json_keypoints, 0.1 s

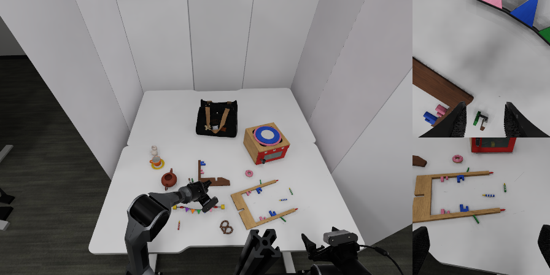R 101 -285 237, 83 12 -55, 17 -98 5, 101. L 354 132 60, 45 3 -89, -56 79 -26, 34. Camera -129 78 961, 68 1 -73, 0 -100 -2
{"right": {"points": [2.0, -298.9, 302.8, 90.6, -225.5, 233.4, 111.6, -344.1, 239.7]}, "left": {"points": [299.3, 128.1, 167.1, 338.7, 152.9, 53.3, 368.6, 110.3, 67.1]}}

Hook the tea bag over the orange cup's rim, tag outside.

{"right": {"points": [2.0, -298.9, 302.8, 90.6, -225.6, 233.5, 111.6, -344.1, 239.8]}, "left": {"points": [331.1, 132.1, 160.3, 383.9, 178.6, 59.5, 405.8, 130.5, 62.7]}}
